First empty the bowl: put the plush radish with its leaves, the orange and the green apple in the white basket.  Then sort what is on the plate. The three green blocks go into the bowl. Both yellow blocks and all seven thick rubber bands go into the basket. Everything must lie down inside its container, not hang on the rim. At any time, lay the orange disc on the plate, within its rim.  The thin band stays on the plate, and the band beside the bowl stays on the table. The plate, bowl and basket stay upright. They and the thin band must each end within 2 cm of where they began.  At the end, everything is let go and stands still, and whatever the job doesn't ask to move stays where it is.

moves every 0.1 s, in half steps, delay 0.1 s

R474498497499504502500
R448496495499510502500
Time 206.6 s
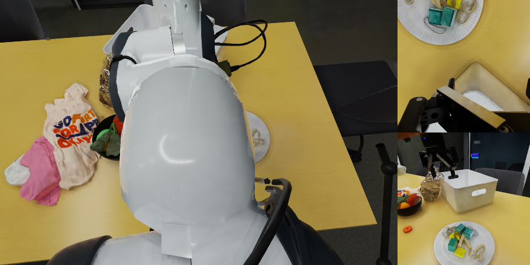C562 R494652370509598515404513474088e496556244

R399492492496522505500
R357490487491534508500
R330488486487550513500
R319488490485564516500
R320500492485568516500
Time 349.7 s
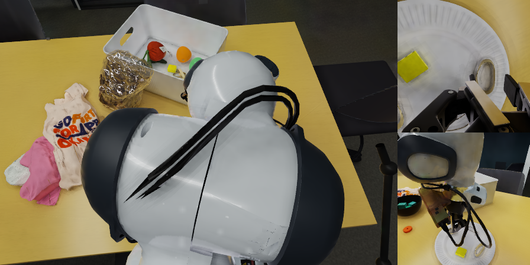C562 R513698356475597504408475530041e499558268

R493538509
R495528509
R495520509
R498514509
R498512509
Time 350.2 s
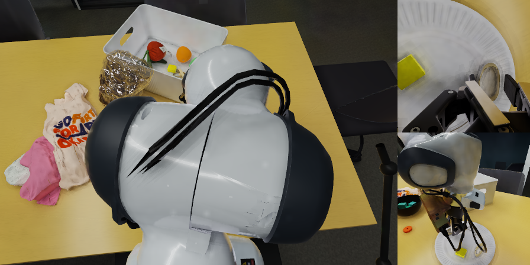C562 R512702356475597504408475530041e499559272

R498512509
R498512509
R498510509
R501508508
R504504508497500500460
R505502507499502502460
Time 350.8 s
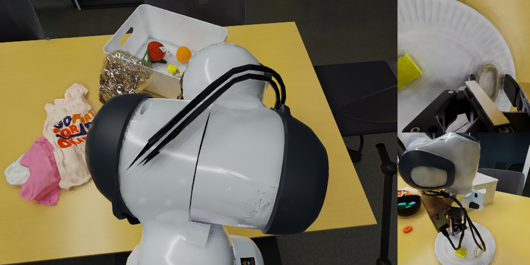C562 R511703357476597503407476529039e499559274

R503498502499502502462
R500498497499500502472
R498480496499500502473
R497464495499498502473
R497440495
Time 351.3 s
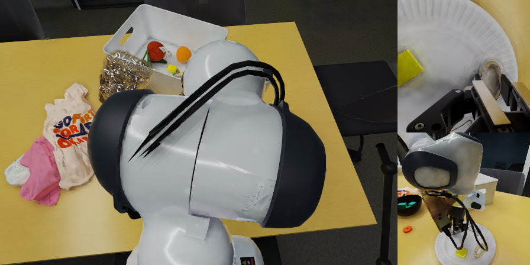C562 R512703358476597503408476530028e499559274

R496416492
R497404490
R498398486
R501422483
R503448480
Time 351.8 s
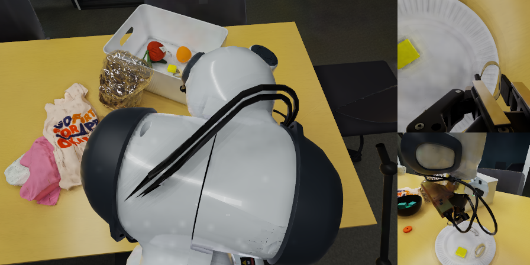C562 R511690360474597504407474528028e499558267

R505472478497504498490
R507488478495504496490
R507494478495504496490
R507494478497504495490
R505492481
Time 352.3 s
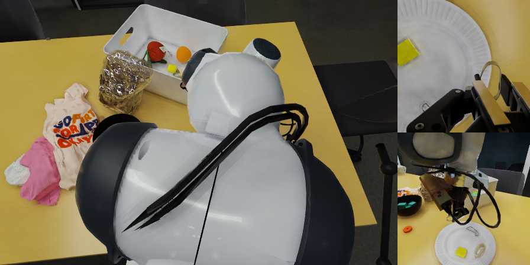C562 R512688359475597503408475529028e500557263

R501492486
R496492492
R495494496
hold
hold
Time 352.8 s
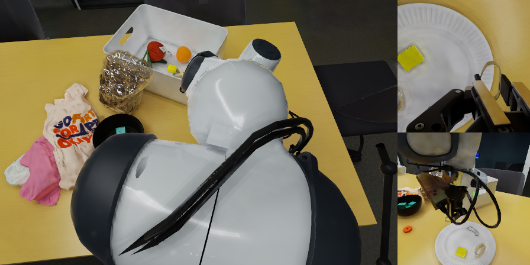C562 R512686357476597503408476530028e500557260

R502504501
R503504502
R503504502
R502504504
R502504504
R502504504
R502504504
R502504504
R496480515
R489454527
R477408548497500498490
R463368565
R453342582497500495490
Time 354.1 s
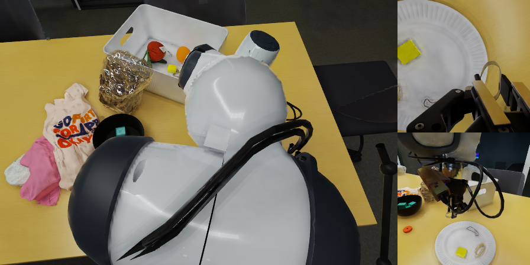C562 R510679362477597502407477530028e499557260

R446332590497500495490
R436352607496500492490
R428376624493500492490
R421438644492500491490
R421494664490500490490
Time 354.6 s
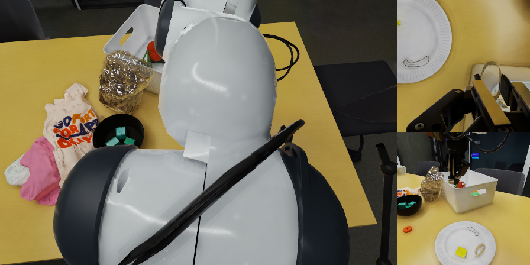C562 R499651380481598502407481530028e497558265

R427556672489500489490
R433596672487500490490
R437628657487500490490
R438644642492500491490
R439656600495500493490
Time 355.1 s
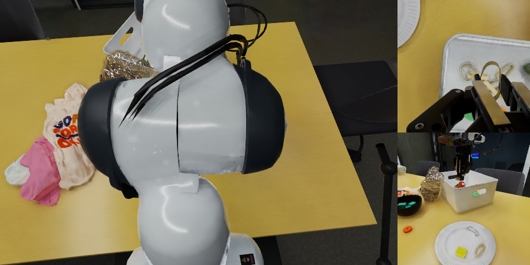C562 R487666405486599496406488531028e492566290

R439662561
R452638526
R461610505
R474578497
R479558494
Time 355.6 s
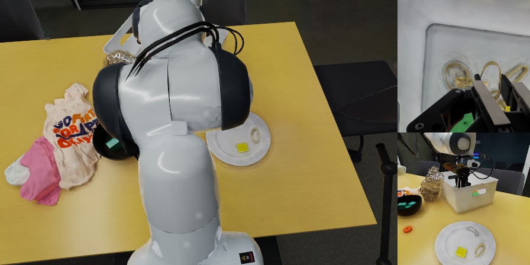C562 R480692411489599494405492530028e488576305

R482534496
R483516499
R482506501
R483502502
R482500501503502502518
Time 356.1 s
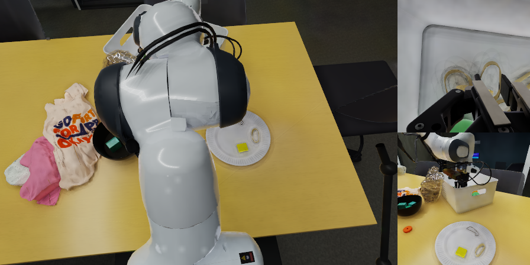C562 R480696410490599494405492530028e488578306

R482500501503502502518
R484500500503502502518
R488500498502502501510
hold
R502498497
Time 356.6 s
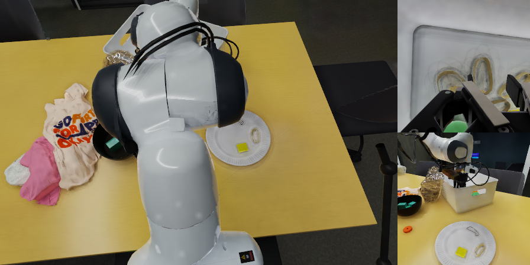C562 R477697410488599495405490530046e487578306

R504496498
R504496498
R501496498
R500496497
R500496497
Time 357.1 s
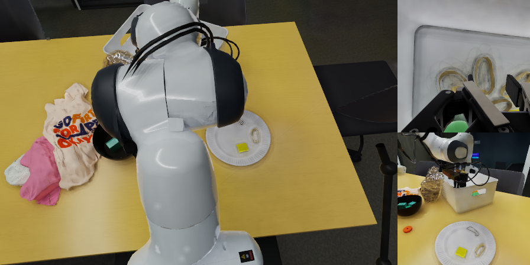C562 R478697410489599496405491531045e487578306

hold
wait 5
R502474504
R504446508
R515396520
R526354528498496496500
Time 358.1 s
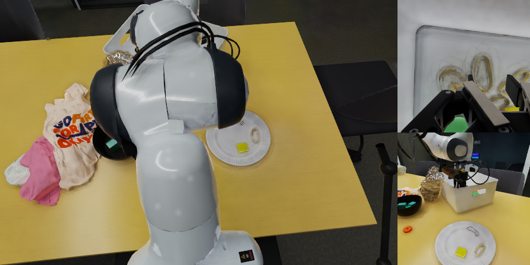C562 R478692411488599496405490531045e488576304

R549328521498494493500
R571322513499490489500
R599352471498486483500
R619382433498484480500
R632428395497478478493
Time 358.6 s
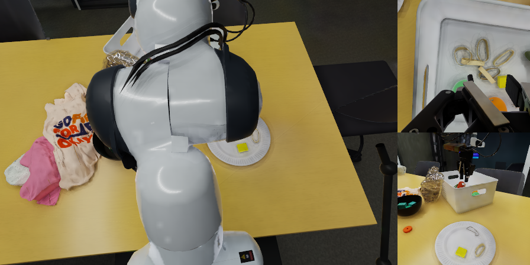C562 R487664412492600497404493529045e490570296

R637462369499476476493
R637498353498472473495
R636520350501472473500
R634542356503470474500
R635558362503472477500
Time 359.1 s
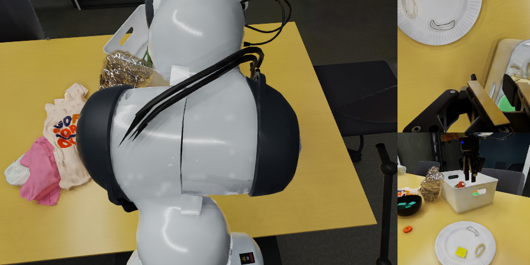C562 R514659388508600496402509517037e496561277

R634570369503472480500
R632576375505474481500
R619588388504478482500
R605598400504480485500
R575592432503484490500
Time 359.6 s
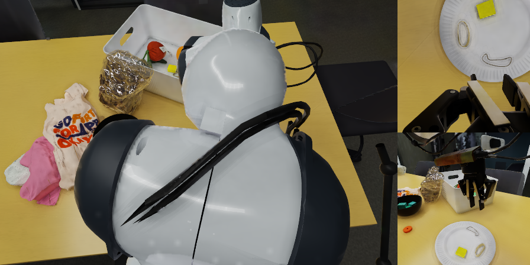C562 R538675365519598498402519508037e500557264

R549580460502486491500
R531546486502488494500
R523520506501490493500
R524504514501490493500
R525496517501492493500
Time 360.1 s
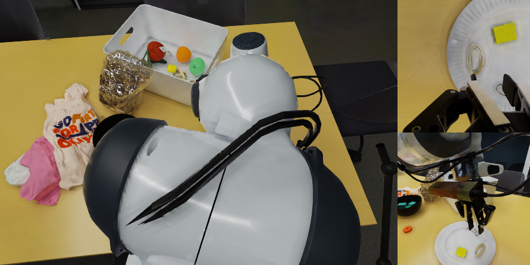C562 R541686358519598499402519506037e501557263

R525496517501492493500
R524496514501492493500
R523498513499494494500
R517498511498496496500
R510498510
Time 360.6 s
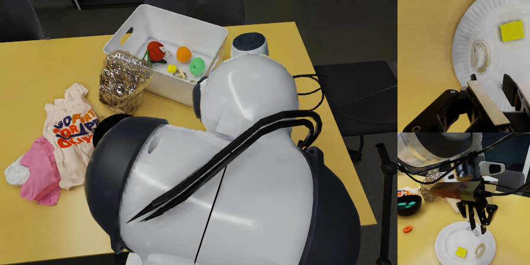C562 R543685359522598500402522503037e501557264

R504500508
R499500504
hold
hold
R501498496
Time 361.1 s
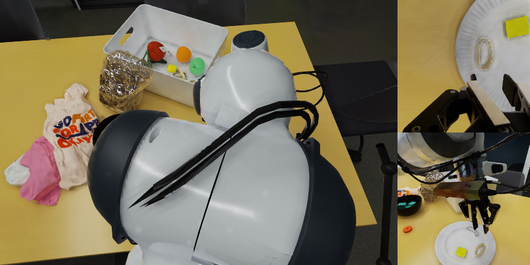C562 R544686361523597500403523502037e501558266

R501498496
R498498496
R498498496
R498498496
R498498496
R497498498
R497496498
R498496499
R498496499
R498516486501494498500
R498536473500490497500
R504560470500490497500
R508580473504490498500
R512580484504494498500
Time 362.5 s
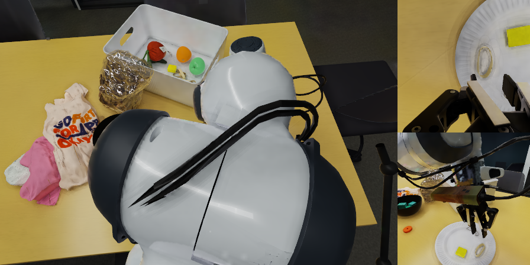C562 R544690357524597499403524498037e501558267

R516574492
R514562501
R513552506
R512544507
R513538506
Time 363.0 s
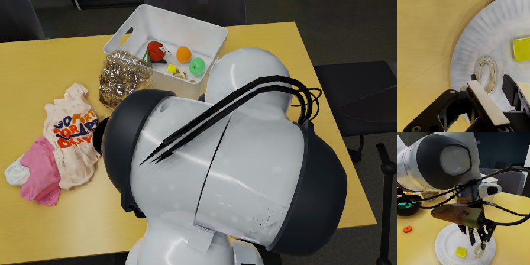C562 R545700355524597500403524495037e502559273

R511528506
R511520506
R509514507
R509512507
R509510507
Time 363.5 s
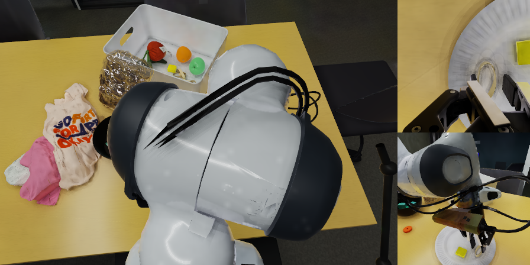C562 R546702355524597499403524495037e502560275

R509510507
R506510505
R503508502
R502506501502502501463
R499502502500500500462
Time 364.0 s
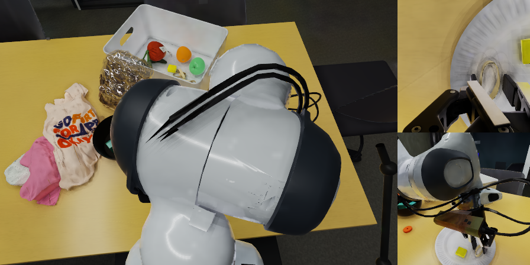C562 R547703356524597501403524496036e502560277

R500500500500500500466
R499498502500500500475
R499480502500500500475
R499464502500500500475
R498440499
R497418495
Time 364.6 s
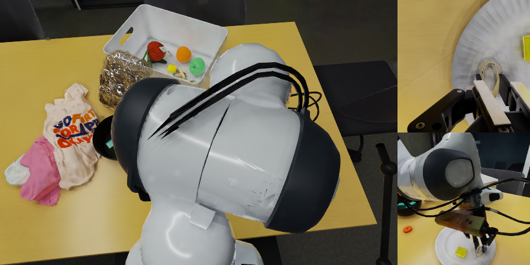C562 R548703357525597502403525497026e502560276

R493406489
R489400489
R484426485
R481452485496496505490
R480476484496496505490
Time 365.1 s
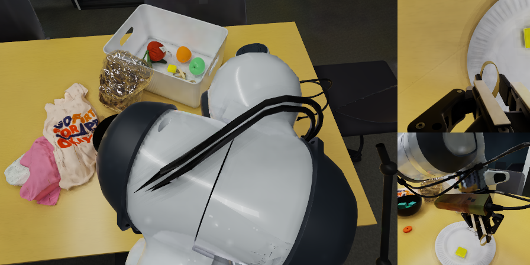C562 R549688358526596503404526500026e502558267

R480490484495494506490
R481496485495494506490
R481496485495494506490
R482494488496496505490
R483494492
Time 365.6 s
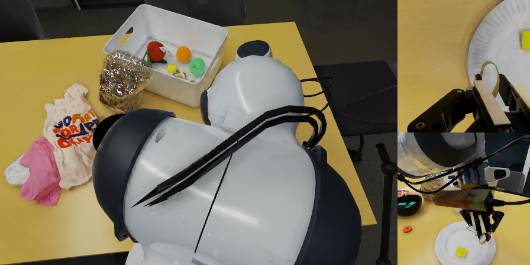C562 R549688357525597501403525497026e502557264

R487494494
R492498497
hold
hold
hold
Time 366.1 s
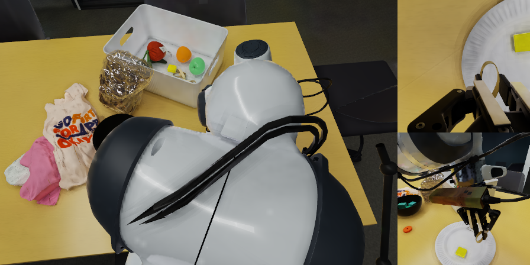C562 R546687356524597501403524496026e501557263

R503502502
R503502502
R503502502
R503502502
R503502502
R503502502
R503502502
R489486517
R475470531500500503490
R446440562
R421414583499496504490
R405394601498494506490
R397386607497494508490
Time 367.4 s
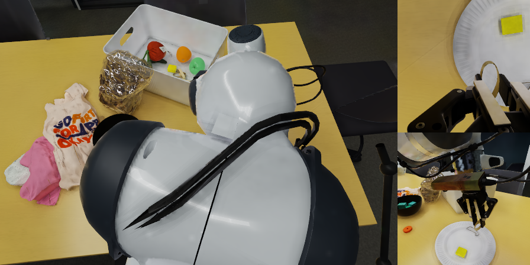C562 R537678366522598502402522496026e500557263

R397386610498492509490
R400390610497492510490
R399402614496490512490
R400412620493490512490
R396436632493488512490
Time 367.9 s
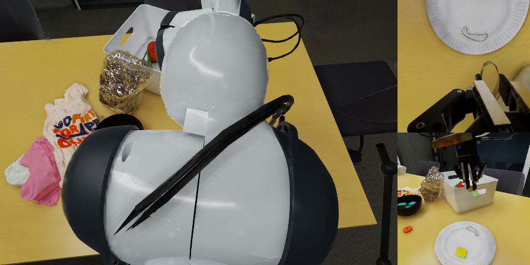C562 R516656384513599503401514491026e497558268

R394454643491488511490
R398500651493488509490
R403538658493490509490
R414586651493490509490
R420616643493492509490
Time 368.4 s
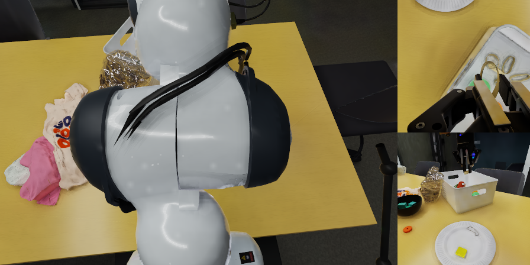C562 R496653407505600503401505484026e492565286

R424642621492492507490
R424652603495494506490
R423658574499494504490
R423656549
R439632528
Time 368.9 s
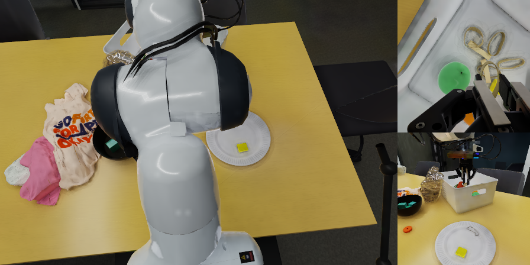C562 R481679421500600499402500479026e487577306

R455608515
R474582510
R487566507
R495544503502506501490
R498528503502506501490
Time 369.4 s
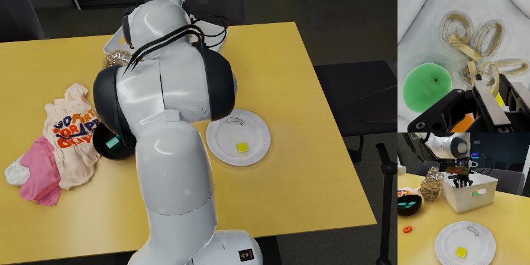C562 R476695422500600499403500477026e485584312

R498516503502506501490
R498512503
R498510503503506500519
R498510503503506500519
R499510502502504501519
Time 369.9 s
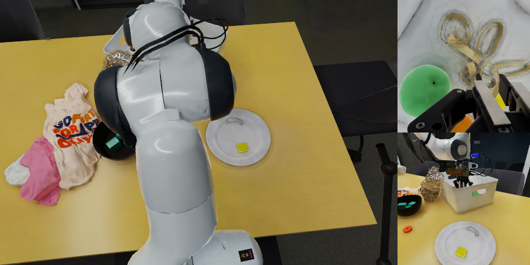C562 R476696422500600499402500478029e484584312

R498510499500502500511
R500506500
hold
hold
hold
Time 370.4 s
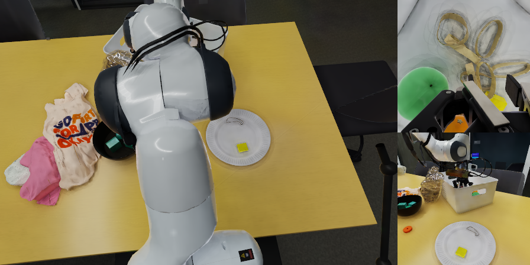C562 R475697422500600499402500479044e484585313

hold
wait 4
R505474504
R508448506
R528404507
R548368504
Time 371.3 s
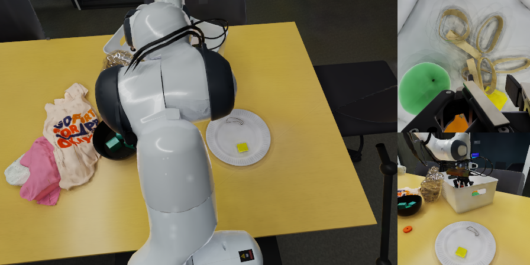C562 R476693424499600501402499480044e486583311

R567344479
R580336454
R581352411497496498500
R577370377497494498500
R574402342495494496500
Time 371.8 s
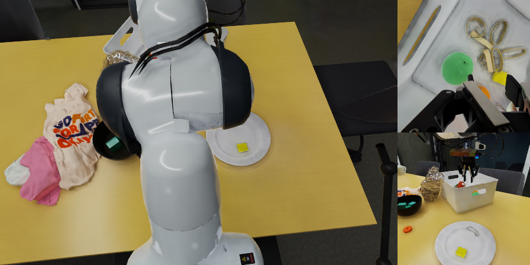C562 R488666421499600502402499482044e490574301

R574426319494492498500
R583460308496492499500
R592486303496492499500
R600514309497494500500
R606534318500494500500
